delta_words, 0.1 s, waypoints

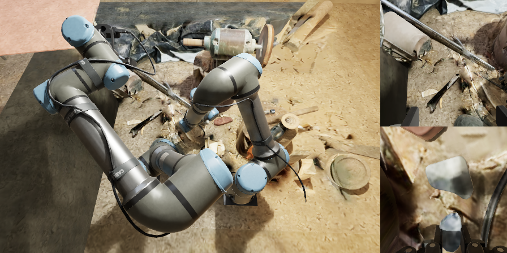R 63 1182 706, 8 99 12, -54 14 -83, 23. L -273 608 585, 4 89 46, 100 -1 -6, 87. Camera 1206, 1 88 47, 100 -1 0

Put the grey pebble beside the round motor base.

R right 0 tipaway 0 open 11 L open 1
